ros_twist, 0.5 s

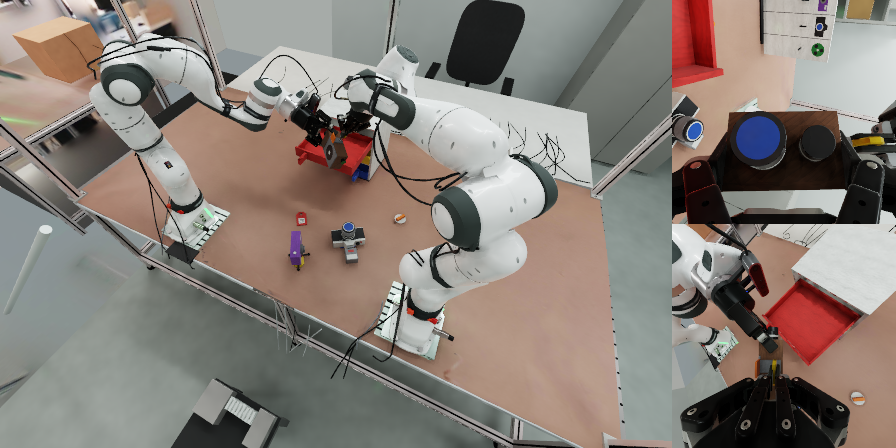R 324 -63 438, 4 50 -87, 66 -66 -35, 6. L 341 -8 380, -11 -92 -37, 6 -38 92, 73. Camera -466 -403 1069, 53 25 -81, 43 -90 0

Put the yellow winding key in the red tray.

right_twist: {linear: {x: 0.001, y: 0.000, z: 0.000}, angular: {x: 0.01, y: -0.01, z: -0.01}}
right_gripper: {position: 0.000}
left_twist: {linear: {x: -0.001, y: 0.000, z: 0.000}, angular: {x: 0.00, y: 0.00, z: 0.00}}
left_gripper: {position: 0.033}
